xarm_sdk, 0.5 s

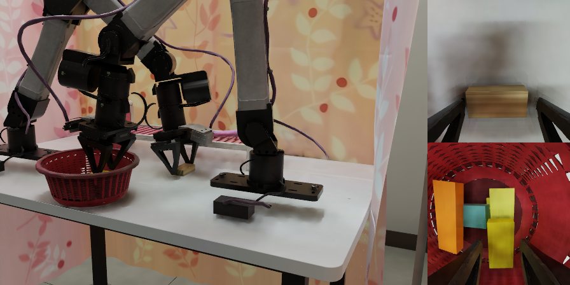R -74 -2 60, 1 20 -98, 100 0 1, 41. L 134 -60 19, -1 -20 -98, -100 2 0, 75. Camera -689 -517 269, 89 40 -20, 41 -91 1
right.set_servo_cartesian([-74.5, -2.4, 60.0, 179.7, -11.6, 89.9])
right.set_gripper_position(384)
left.set_servo_cartesian([133.8, -60.0, 19.4, 179.8, -11.4, -90.9])
left.set_gripper_position(716)

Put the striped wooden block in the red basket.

right.set_servo_cartesian([-62.0, -22.0, 121.5, 180.1, -11.9, 86.7])
right.set_gripper_position(380)
left.set_servo_cartesian([136.7, -61.8, 8.9, 180.1, -11.9, -89.8])
left.set_gripper_position(725)
